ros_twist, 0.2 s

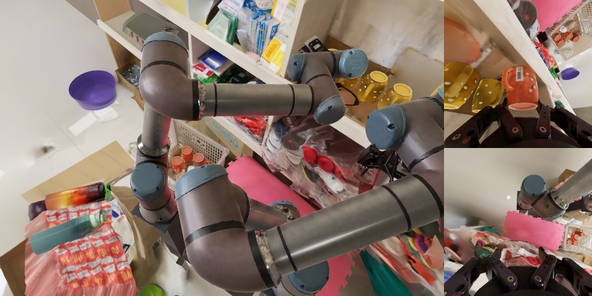R 253 -344 1077, 0 0 -100, -1 100 0, 88. L 624 -23 1061, 63 44 -64, -57 82 1, 65. Camera -248 -144 1723, 49 28 -82, 49 -87 0

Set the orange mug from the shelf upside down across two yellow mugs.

right_twist: {linear: {x: 0.000, y: 0.000, z: 0.000}, angular: {x: 0.00, y: 0.00, z: 0.00}}
right_gripper: {position: 0.088}
left_twist: {linear: {x: -0.003, y: -0.015, z: 0.040}, angular: {x: 0.01, y: 0.06, z: -0.17}}
left_gripper: {position: 0.024}
